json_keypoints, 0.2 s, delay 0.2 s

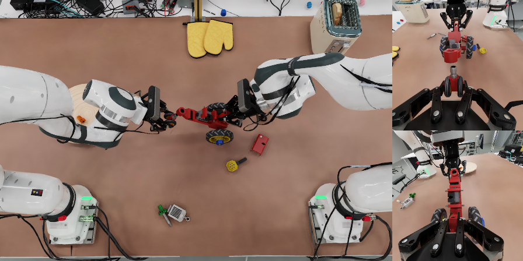R 315 -78 149, -2 76 -65, 100 -2 -5, 17. L 312 129 129, 3 -65 -76, -100 -2 -1, 55. Camera -84 15 1045, 36 1 -93, -1 -100 -1
{"right": {"points": [317.5, -169.1, 227.4, 296.6, -77.9, 150.0, 333.5, -78.6, 148.0]}, "left": {"points": [309.0, 207.3, 219.6, 274.8, 127.9, 128.4, 349.4, 129.6, 129.4]}}

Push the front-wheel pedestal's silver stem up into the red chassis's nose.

{"right": {"points": [319.4, -164.5, 227.5, 306.3, -73.5, 149.8, 326.3, -73.7, 148.7]}, "left": {"points": [310.6, 206.2, 218.5, 296.2, 127.1, 127.8, 330.8, 127.9, 128.2]}}
